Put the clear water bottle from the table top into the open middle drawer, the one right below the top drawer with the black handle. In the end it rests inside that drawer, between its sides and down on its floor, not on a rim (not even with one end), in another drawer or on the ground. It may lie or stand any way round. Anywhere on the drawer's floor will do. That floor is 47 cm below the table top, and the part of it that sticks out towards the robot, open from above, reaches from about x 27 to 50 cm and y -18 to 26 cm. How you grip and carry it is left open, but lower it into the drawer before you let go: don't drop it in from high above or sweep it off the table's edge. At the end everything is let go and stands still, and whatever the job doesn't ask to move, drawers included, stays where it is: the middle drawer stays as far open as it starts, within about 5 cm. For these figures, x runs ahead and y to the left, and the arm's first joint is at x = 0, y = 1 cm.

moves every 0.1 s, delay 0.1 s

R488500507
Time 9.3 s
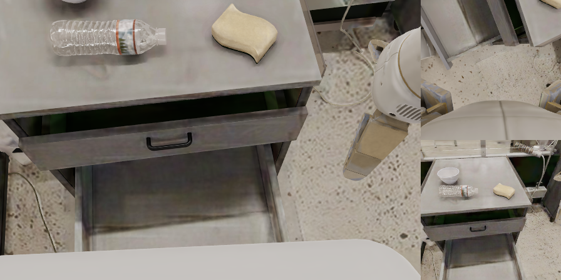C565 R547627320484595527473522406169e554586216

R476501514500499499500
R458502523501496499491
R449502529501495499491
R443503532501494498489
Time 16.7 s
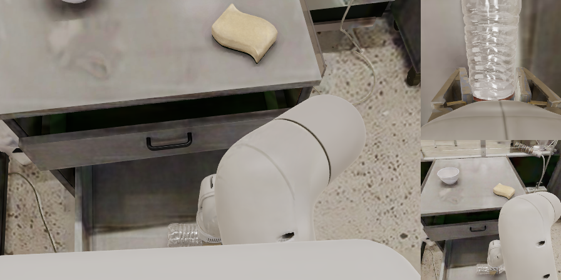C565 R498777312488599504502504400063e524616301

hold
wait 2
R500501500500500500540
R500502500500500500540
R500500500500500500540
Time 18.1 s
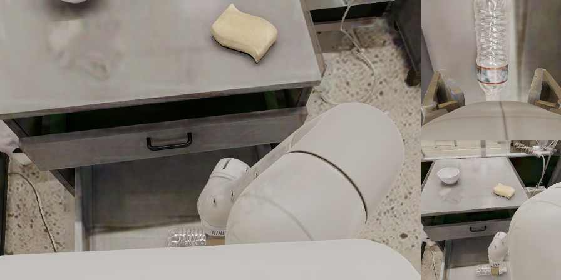C565 R501754310489599502503502400111e527599282

R503457504
R502476503
R500491503
hold
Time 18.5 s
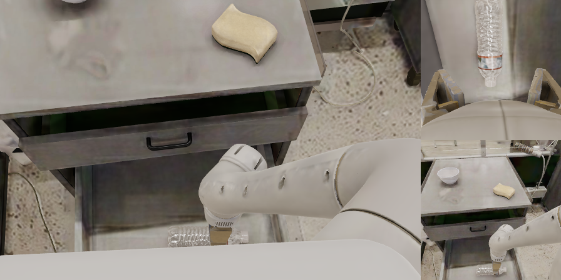C565 R502740311488599503502504400111e537593268

hold
hold
hold
hold
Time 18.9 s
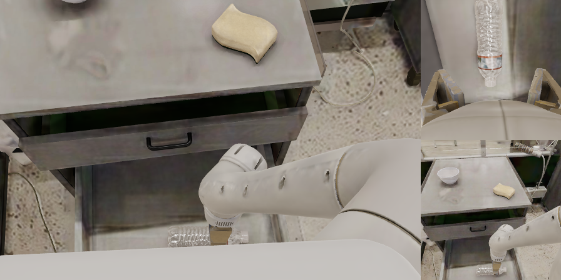C565 R502740311488599503502504400111e537593268

hold
hold
hold
hold
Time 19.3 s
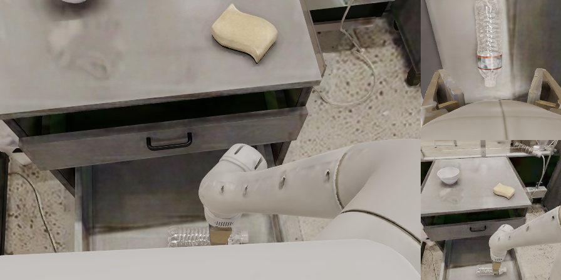C565 R502740312488599504502504400111e537593268

hold
hold
hold
hold
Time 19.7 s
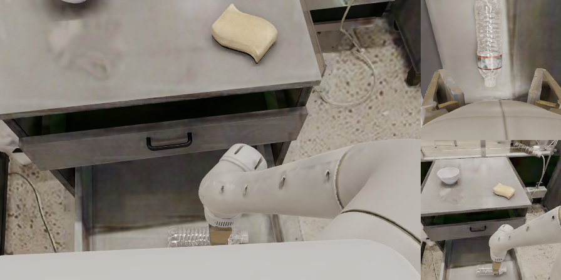C565 R502740312488599504502504400111e537593268

done
